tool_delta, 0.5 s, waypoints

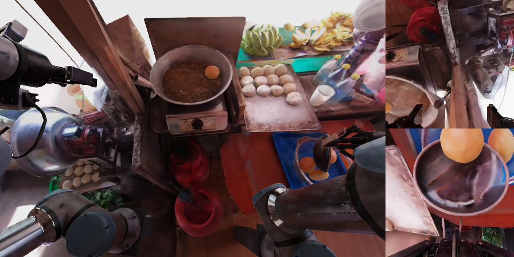R 480 601 237, -64 71 28, -18 22 -96, 6. L -332 332 328, 8 87 49, -99 3 12, 88. Camera 759, -5 88 47, 100 5 0

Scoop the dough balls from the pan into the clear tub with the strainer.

R514499463509465504494
